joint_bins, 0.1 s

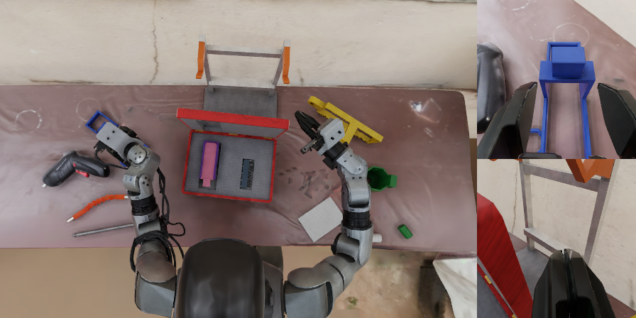R joints -35 -47 -6 -3 42 26 38, 382 -149 229, 74 67 -11, 67 -74 2, 0. L joints -38 24 16 -2 -47 45 68, 342 341 107, 48 72 -51, 83 -56 -2, 49. Camera 158 2 860, 17 -1 -98, 4 -100 2

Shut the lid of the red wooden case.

128 128 128 128 128 128 128 0 128 128 128 128 128 128 128 156
